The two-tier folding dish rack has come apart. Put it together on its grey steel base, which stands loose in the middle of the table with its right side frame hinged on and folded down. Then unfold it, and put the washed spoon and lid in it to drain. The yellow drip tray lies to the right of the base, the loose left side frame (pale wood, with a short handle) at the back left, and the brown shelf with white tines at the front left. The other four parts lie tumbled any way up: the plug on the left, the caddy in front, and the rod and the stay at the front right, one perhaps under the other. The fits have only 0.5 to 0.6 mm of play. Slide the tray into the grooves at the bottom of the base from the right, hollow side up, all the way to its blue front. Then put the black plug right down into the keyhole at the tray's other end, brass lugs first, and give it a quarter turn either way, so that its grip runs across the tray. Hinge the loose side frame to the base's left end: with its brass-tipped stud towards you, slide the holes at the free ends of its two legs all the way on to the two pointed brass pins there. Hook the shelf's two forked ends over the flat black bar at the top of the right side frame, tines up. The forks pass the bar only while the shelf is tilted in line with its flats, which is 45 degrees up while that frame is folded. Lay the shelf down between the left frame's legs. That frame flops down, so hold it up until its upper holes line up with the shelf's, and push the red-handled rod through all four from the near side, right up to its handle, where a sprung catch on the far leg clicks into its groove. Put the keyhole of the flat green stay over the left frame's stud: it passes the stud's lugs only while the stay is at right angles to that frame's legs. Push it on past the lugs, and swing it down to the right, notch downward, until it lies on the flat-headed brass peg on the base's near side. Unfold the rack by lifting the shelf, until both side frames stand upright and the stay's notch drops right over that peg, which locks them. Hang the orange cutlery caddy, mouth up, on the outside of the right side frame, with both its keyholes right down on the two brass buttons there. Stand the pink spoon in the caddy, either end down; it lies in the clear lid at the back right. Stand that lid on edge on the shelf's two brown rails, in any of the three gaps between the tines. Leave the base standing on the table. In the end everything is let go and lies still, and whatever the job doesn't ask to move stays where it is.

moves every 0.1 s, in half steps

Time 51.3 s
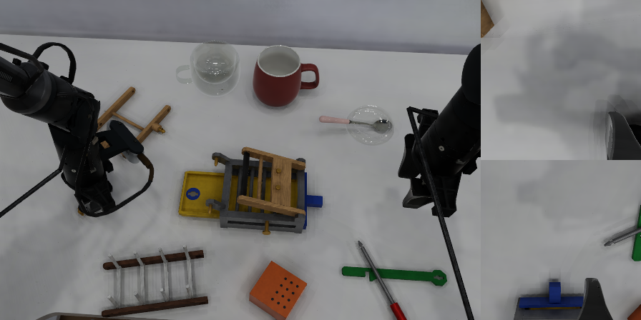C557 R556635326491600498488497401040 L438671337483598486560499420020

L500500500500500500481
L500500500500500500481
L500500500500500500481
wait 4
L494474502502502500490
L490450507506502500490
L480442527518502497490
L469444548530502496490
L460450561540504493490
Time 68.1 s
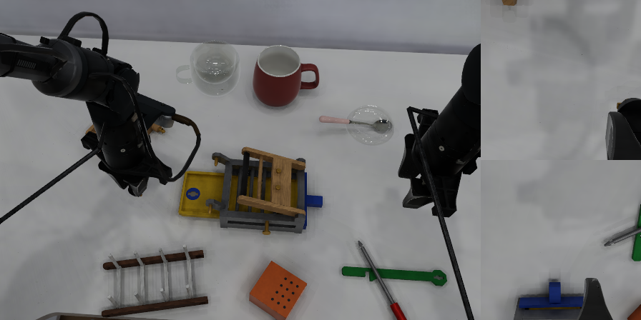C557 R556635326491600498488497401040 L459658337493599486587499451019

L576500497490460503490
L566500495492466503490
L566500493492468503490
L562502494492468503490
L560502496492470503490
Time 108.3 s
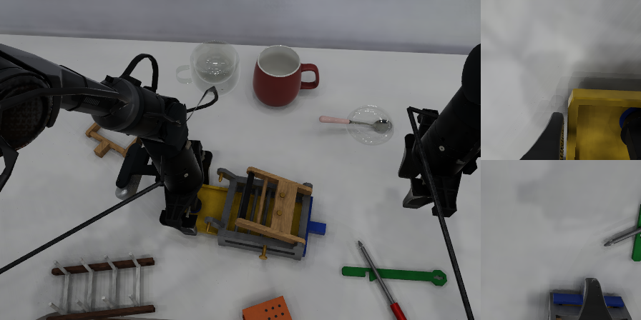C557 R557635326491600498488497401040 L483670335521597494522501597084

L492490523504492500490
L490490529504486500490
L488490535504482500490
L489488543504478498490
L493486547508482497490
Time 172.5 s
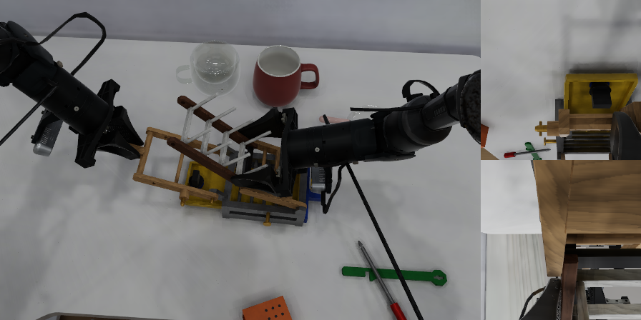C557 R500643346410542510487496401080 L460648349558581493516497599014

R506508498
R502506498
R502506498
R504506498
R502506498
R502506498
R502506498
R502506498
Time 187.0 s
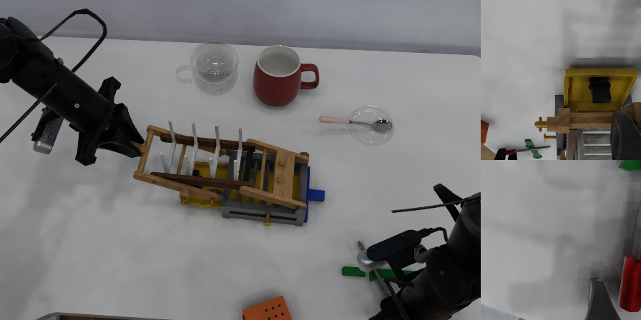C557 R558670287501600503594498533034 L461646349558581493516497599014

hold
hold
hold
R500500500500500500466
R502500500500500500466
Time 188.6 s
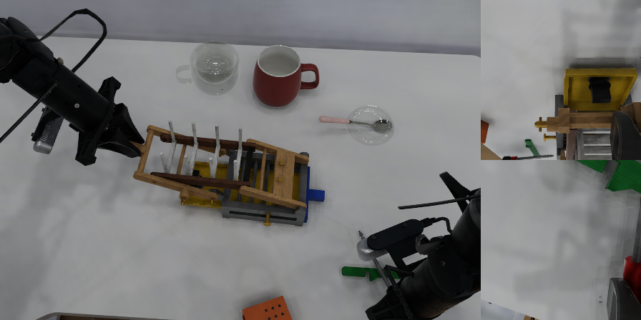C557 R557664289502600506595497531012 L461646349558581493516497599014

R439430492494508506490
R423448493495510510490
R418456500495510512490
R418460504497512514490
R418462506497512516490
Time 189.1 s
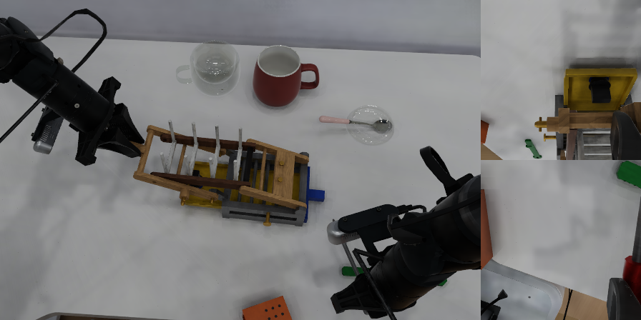C557 R542654289495600503597504525012 L461646349558581493516497599014

R416462506497512518490
R416460506497512518490
R414462506497510516490
R414466506497512516490
R412468506497514516490
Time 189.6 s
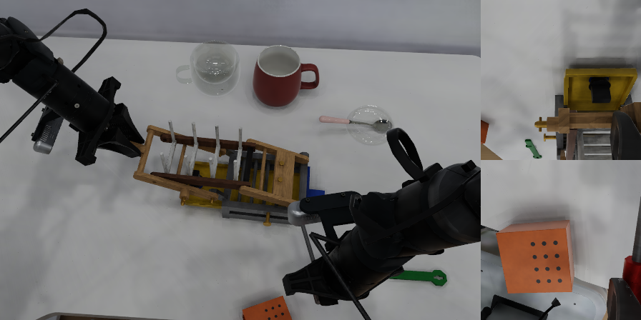C557 R524648291484599503598515516012 L461646349558581493516497599014

R440476502497510512490
R440478502497510510490
R430482503497510512490
R416482506497512514490
R412488506497512514490
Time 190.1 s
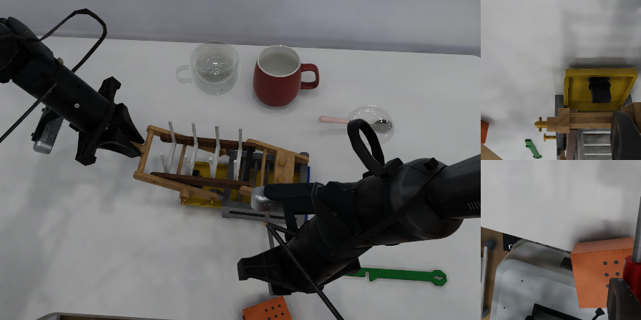C557 R509644293475597504597524508012 L461646349558581493516497599014

R412492504497512514490
R412496506497512514490
R412500506497512514490
R412504506497512514490
R412506504497512514490
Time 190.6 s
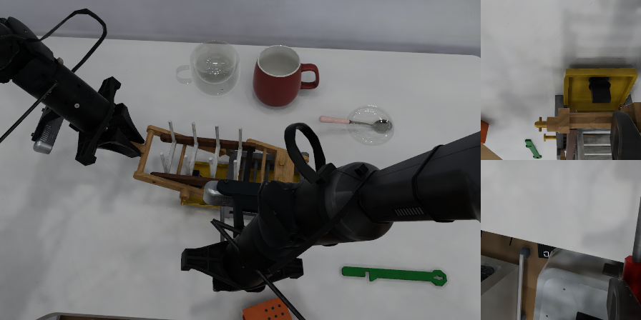C557 R491644294467594504594533499012 L461646349558581493516497599014

R412508508497512514490
R411510510499514514490
R411512512499514514490
R413512512501514514490
R421508512501512514490
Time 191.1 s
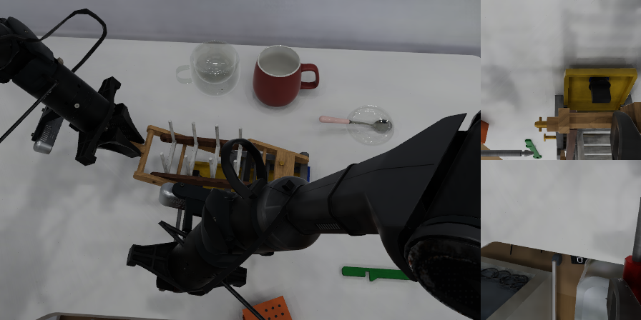C557 R474648295459591505590541490012 L461646349558581493516497599014

R433506511501510512490
R445504510501508510490
R459502509501506508490
R467500510500504506490
R471500512
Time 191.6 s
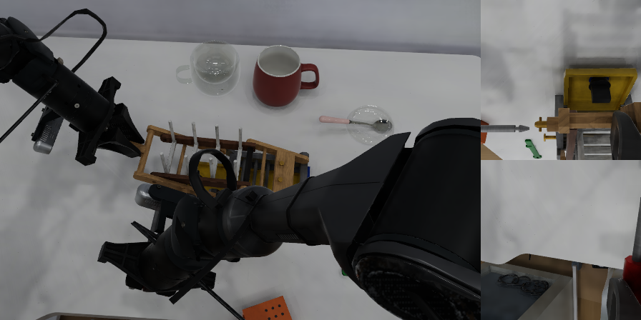C557 R464650297454589507587546485012 L461646349558581493516497599014

R477498512502500504490
R485496511
R493496515
R495496518502498502490
R499496518
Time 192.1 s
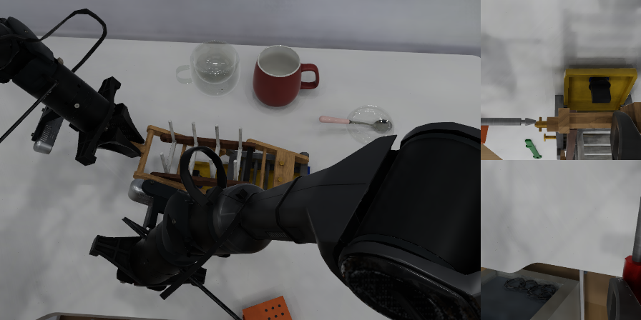C557 R461650299453588508586548484012 L461646349558581493516497599014

R499496520
R501496516
R501496510
R500496506
R500496506
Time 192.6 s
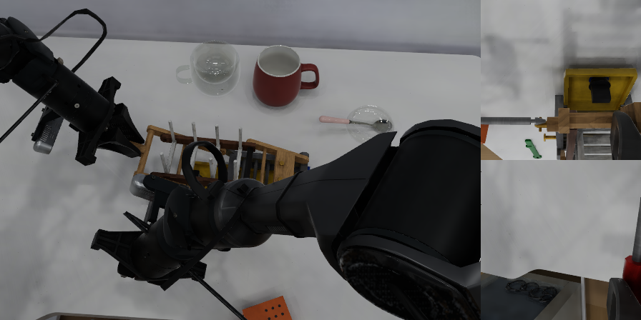C557 R461650300453588508586548483012 L461646349558581493516497599014

R500496506
R500496504
R500498502
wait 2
R500498504
R500498504
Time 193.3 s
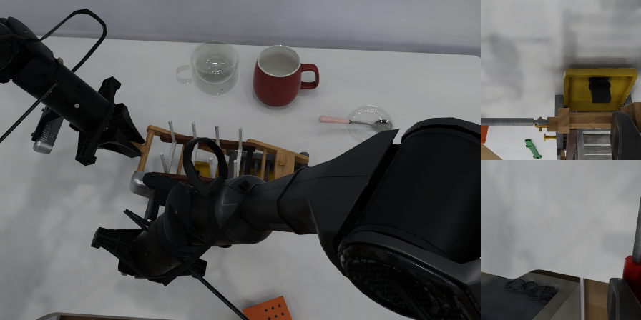C557 R461650301453588508586548484012 L461646349558581493516497599014

R500498506
R500498506
R500498506
R502500506
R502500506
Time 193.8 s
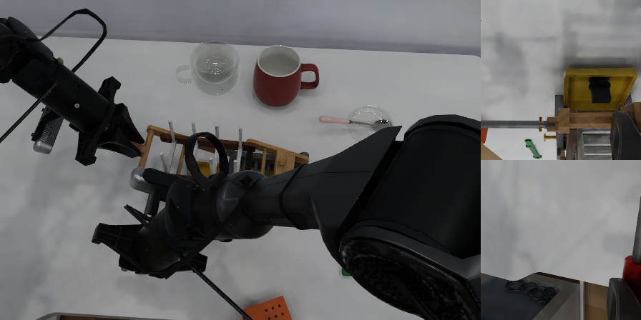C557 R462649302453588508586548485012 L461646349558581493516497599014

R502502506
R501502508
R501502510
R502502506
R502502504
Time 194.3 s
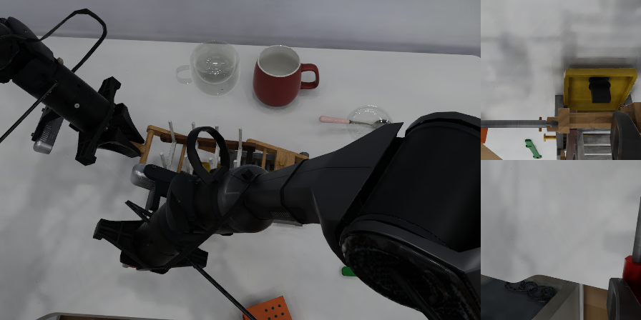C557 R462649304453588507586548485012 L461646349558581493516497599014

hold
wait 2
R498500494
R495498490
R495500490
R497500488
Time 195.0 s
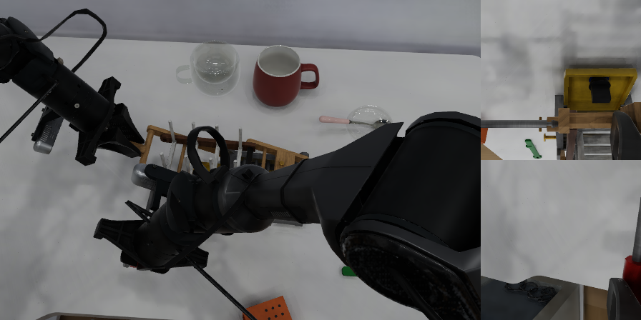C557 R462649304453588507586548484012 L461646349558581493516497599014

R497500484
R497500482
R497500482
R497498488
R498496494
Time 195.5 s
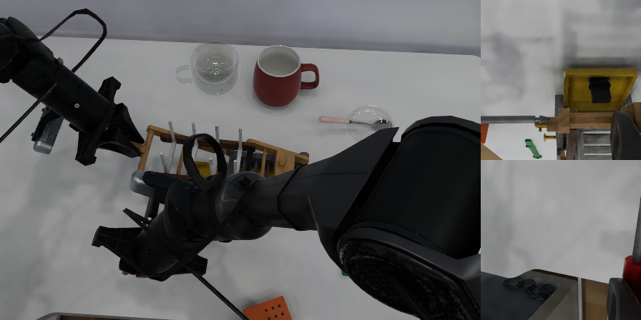C557 R462650301453588506587547485012 L461646349558581493516497599014

R498494496
R498494496
R498494498
R498494498
hold
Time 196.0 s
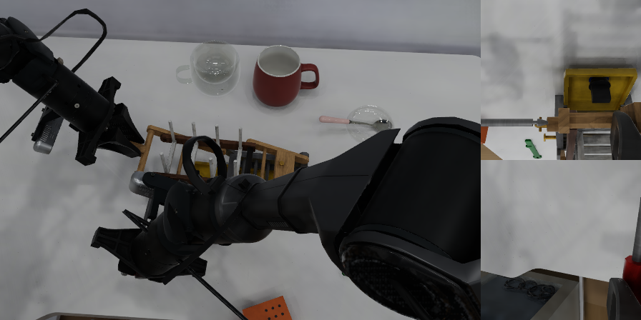C557 R462649301453588507587548484012 L461646349558581493516497599014

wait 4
R500502504
R501502508
R501502510
R501502510
R501502510
R501502510
R501504512
R501504514
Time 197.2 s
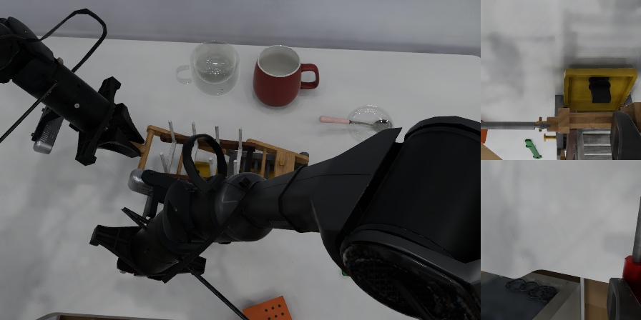C557 R461649302452588508586548485012 L461646349558581493516497599014

R503504514
R505506514
R505508510
R504510506
R504510506
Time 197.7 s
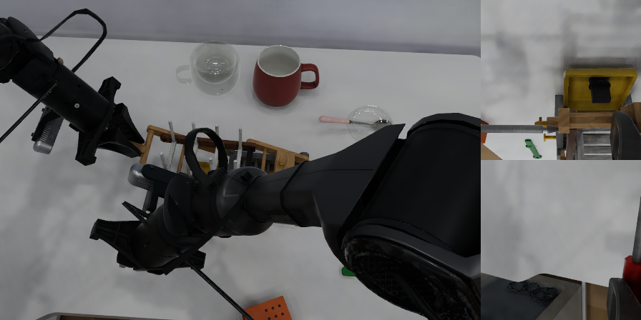C557 R461648303452587508586549485012 L461646349558581493516497599014

R504510504
R504510504
R504510504
R504508504
R502504504
R502504504
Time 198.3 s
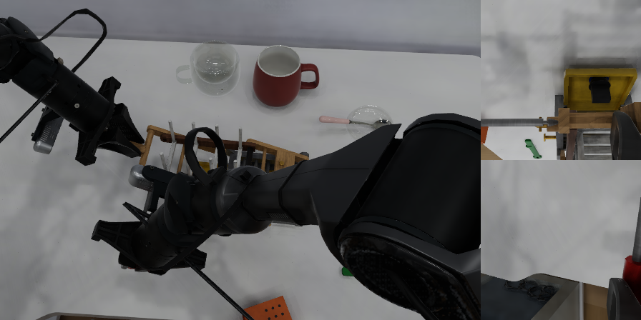C557 R461649303453588507587548485012 L461646349558581493516497599014

R500502504
hold
hold
hold
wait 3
R500498506
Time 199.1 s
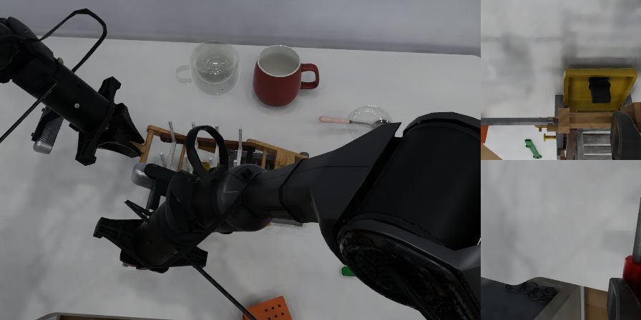C557 R462650304453588507586548484012 L461646349558581493516497599014

R503498518
R504498524
R504498528
R505498538
R507498544
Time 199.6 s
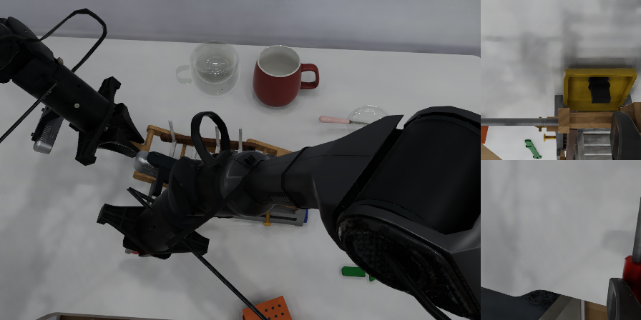C557 R462650310453588508586548484012 L461646349558581493516497599014

R508498550
R510498551
R510498551
R508498552
R506498534
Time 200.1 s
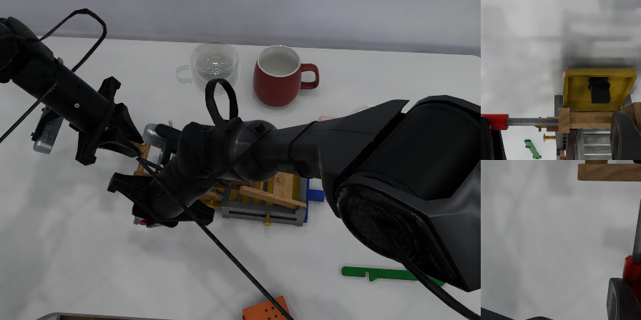C557 R464650321453588508586548484012 L461646349558581493516497599014

R504498530
R504500528
R504498530
R504500526
R504500522
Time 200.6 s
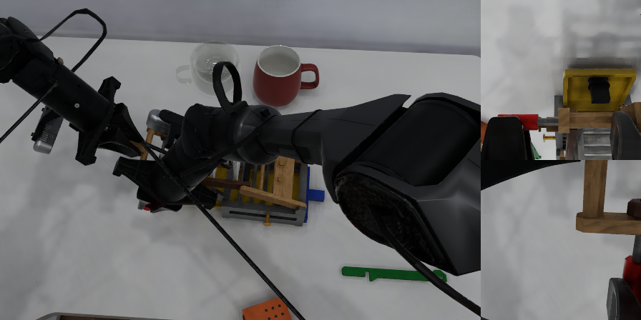C557 R464649326453588507586548484012 L461646349558581493516497599014

R503498518
R503498520
R503500520
R503500520
R502500522
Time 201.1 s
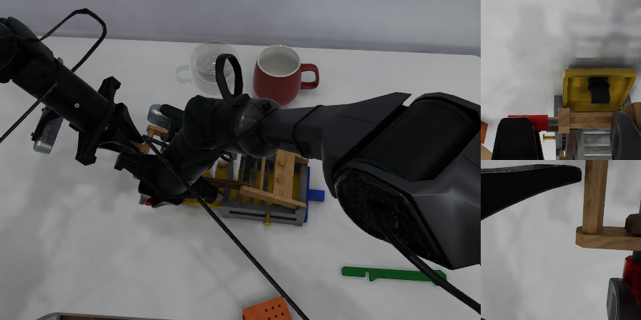C557 R465649328453588505587547484012 L461646349558581493516497599014

R501500520
R501500520
R501500520506504502490
R503500520506504502490
R501500520504504502490
R501500518504504502490
R501500518504504502490
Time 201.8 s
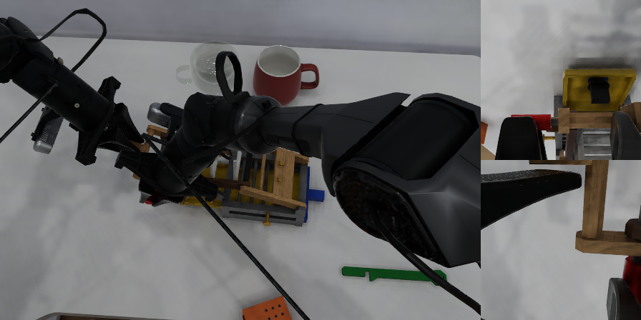C557 R465649328453588505587547484012 L461647349558581493516497599014

R501500514
R501498514
R501498512
R501500510
R501500508
R501498508
R503498508
R503500508
R500500506
R500500506
R502498506
R502498506
R502500506
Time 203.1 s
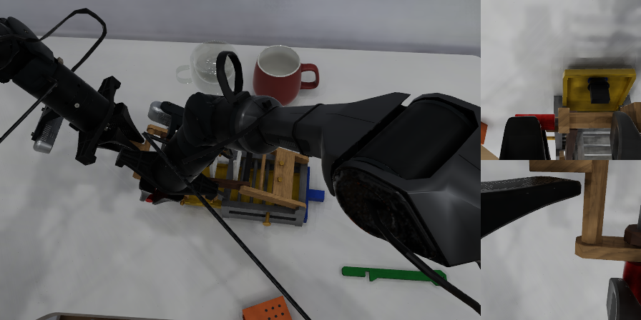C557 R465650329453588506587547485012 L461646349558581494516496599014

R502500506
R502498504
R502498504
R502500504
R502498504
R503498508
R503500512498500500490
R503500510
R503500508
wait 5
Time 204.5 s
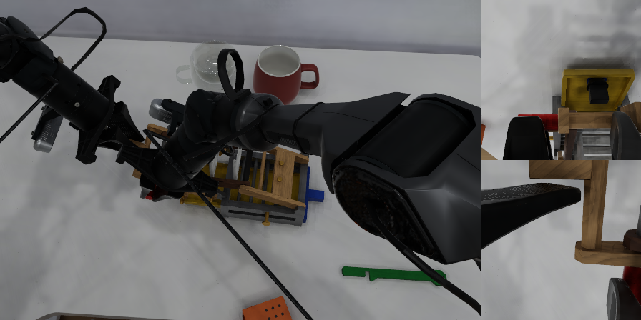C557 R465649330453588506586548484012 L461646350558581494516496599014

L500500498498502500520
L500502498498502500520
L500502500500502500510
R502496494 L496504506
R502496494 L496504506
R502496494 L496504506
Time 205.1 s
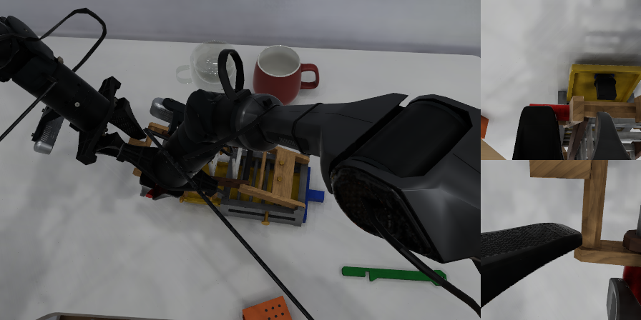C557 R465650331452588507586548483012 L461646349559580492515499599033

R502496494498498498515 L478480508
R502498494498498498515 L463456509
R502498494498498498511 L464456507
R518466477496498500500 L458444507
R544434473496502500500 L456438503
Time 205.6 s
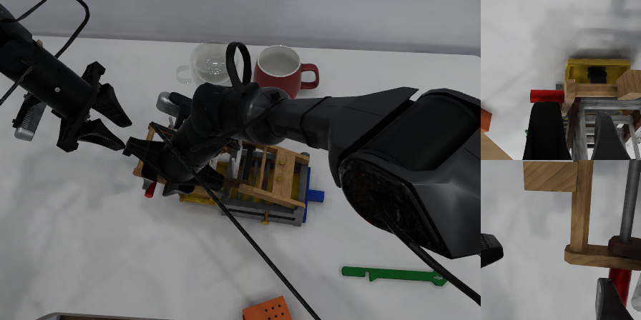C557 R468647333453588508586547482025 L456638350559581493516497599033

R566440469492512499510 L468452500
R572462467488522497510 L480474499
R560488464486524497505 L488492499
R561504460484528497500 L494498498
R565508459482530497500 L494498498
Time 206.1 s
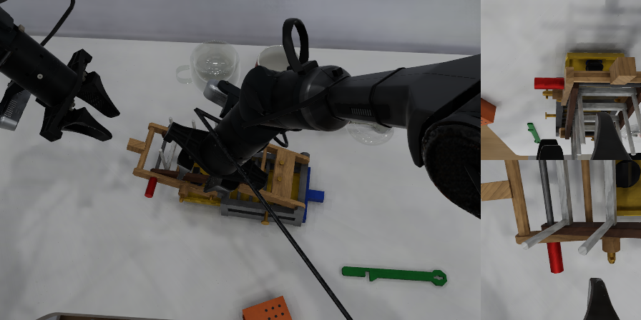C557 R484639330457590510584544467035 L453634351559581493516497599033

R557508462484528497500 L494498498
R560506464484530497500 L496498498
R565506461484532497500
R557506462484530497500
R562510464484532497500
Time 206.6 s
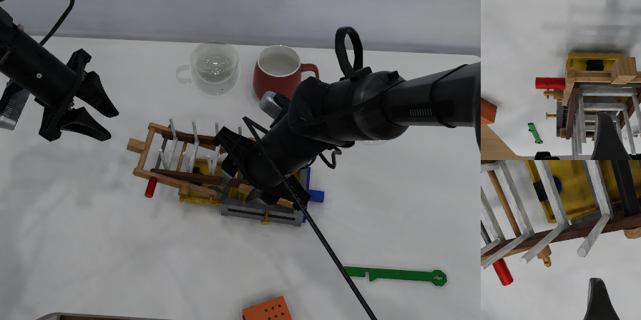C557 R499640327462592512576538447035 L453634351559581493516497599033

R565512461482532497500
R559510462484530497500
R561512462484530497500
R565514461484532497500
R559514462484530497500
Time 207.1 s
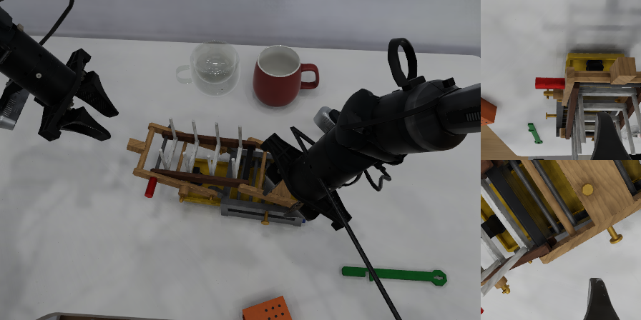C557 R514641323468594513563531429035 L453634351559581493516497599033

R561516462484530497500
R565518461482532497500
R559518462484530497500
R561520462484532497500
R565522461484532497500
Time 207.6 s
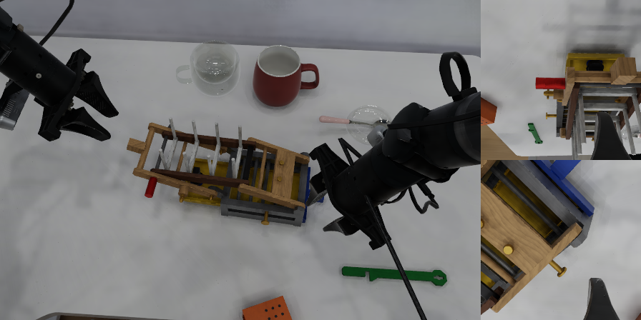C557 R528644320473596512547523415035 L453634351559581493516497599033

R559522462484530499500
R561524462484530497500
R563526459482532497500
R559526460484530497500
R561528460484530497500
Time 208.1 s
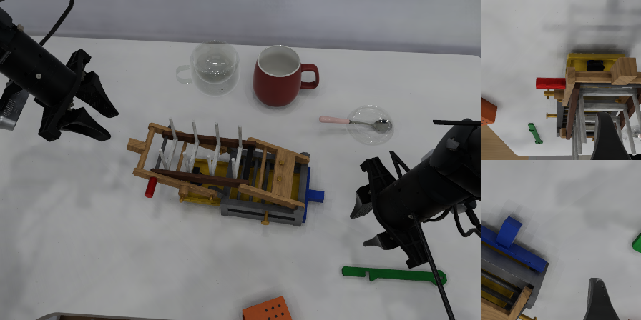C557 R544648316479597510528515405035 L453634350559581493516497599033

R563530457482530497500
R559530460482528497500
R561532456482528497500
R559534454482528497500
R555534454482526497500
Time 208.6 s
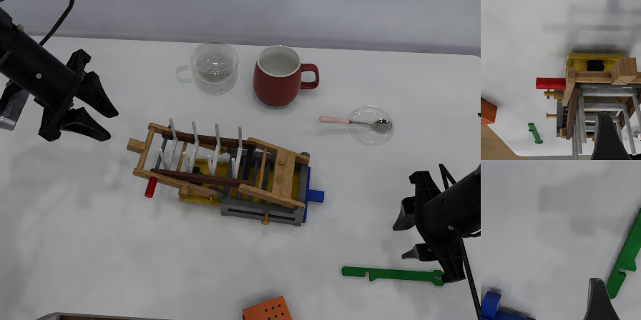C557 R559652313483598507508508401035 L453634350559581493516497599033

R531526462484518499500
R524522464486516501500
R520522465486514501500
R520522465486514501500
R516520465486512501500
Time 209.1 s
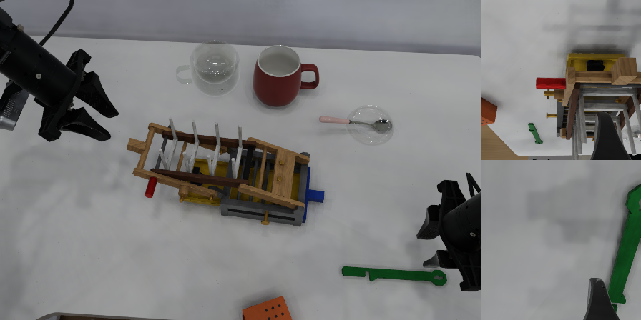C557 R567655311485599505496504400035 L453634350559581493516497599033

R510518467486508501500
R506516468488506501500
R502516470488506501500
R502514472490506503500
R502514470488508503500
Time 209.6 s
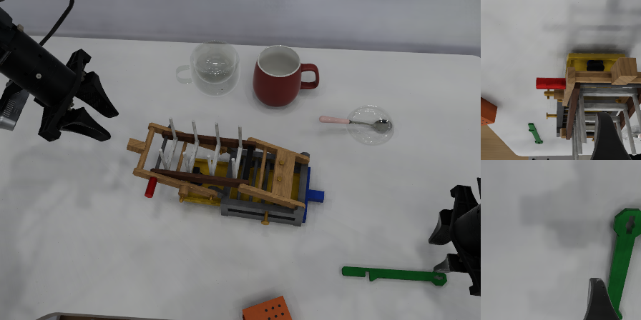C557 R571656310486599503490502401035 L453634350559581493516497599033

R498514472490506503500
R492512472490502503500
R488512475490500503500
R484510475490500503500
R484510475490500503500
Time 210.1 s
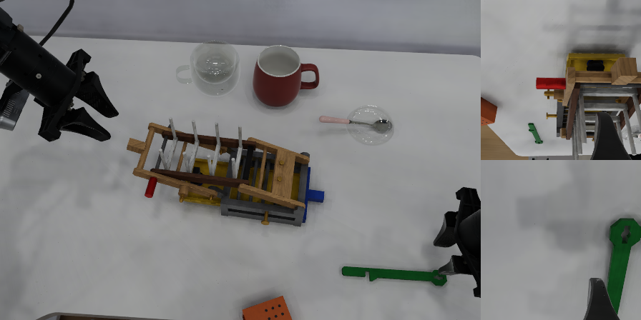C557 R573656310487599503488501401035 L453634350559581493516497599033

R484510477492500503500
R484508477492500505500
R487506481494500502500
R489504487
R493504492
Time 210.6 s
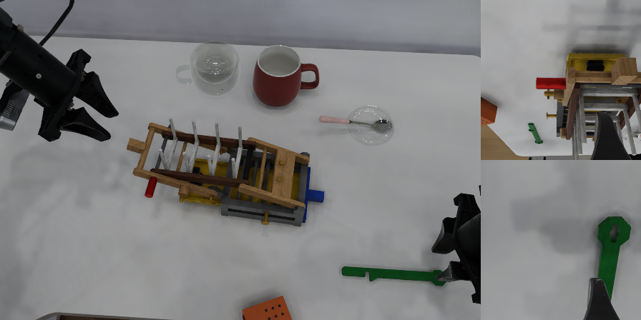C557 R572657307486599500488498401035 L453634350559581493516497599033

R496502496
hold
hold
hold
hold
R486500503496498502500
